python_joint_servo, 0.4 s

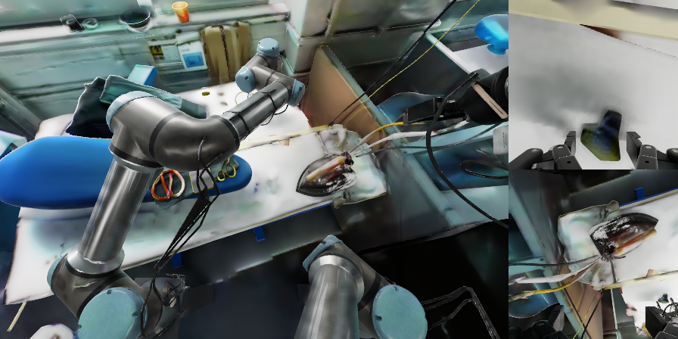R joints 45 -126 111 -95 -71 -42, 373 -372 402, 45 0 -89, 0 100 0, 87. L joints 56 -34 51 -107 -90 -57, 758 -53 20, 0 0 -100, -39 92 0, 59. Camera 73 -1 751, 47 0 -88, -1 -100 -1
right.servo_j([0.779, -2.196, 1.946, -1.663, -1.245, -0.730])
right.gripper.move(0.087)
left.servo_j([0.972, -0.589, 0.883, -1.863, -1.571, -0.994])
left.gripper.move(0.059)

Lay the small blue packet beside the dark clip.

left.servo_j([0.973, -0.584, 0.887, -1.872, -1.571, -0.995])
